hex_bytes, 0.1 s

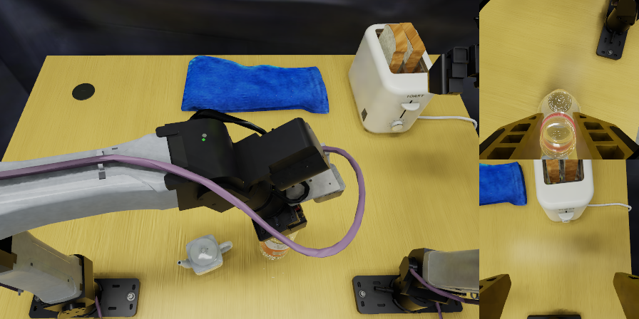R 372 410 376, -2 90 44, 100 3 -1, 94. L 81 500 198, 46 87 15, 31 0 -95, 28. Camera 709, 1 87 50, 100 -1 0

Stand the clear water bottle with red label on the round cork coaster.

80080080080080080000081A7AD7A285E7F4753BEA
